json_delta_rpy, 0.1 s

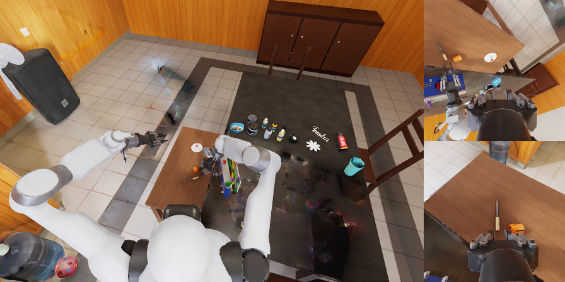R 535 -8 37, -11 47 -88, 94 34 6, 26. L 624 179 272, 55 -62 -55, 83 44 33, 28. Camera -119 -62 1162, 63 -1 -77, 1 -100 2

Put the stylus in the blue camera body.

{"right": {"position": {"x": -0.3, "y": 0.2, "z": -2.2}, "rotation": {"roll": -0.2, "pitch": -0.1, "yaw": 0.2}, "grip": 0.26}, "left": {"grip": 0.33}}
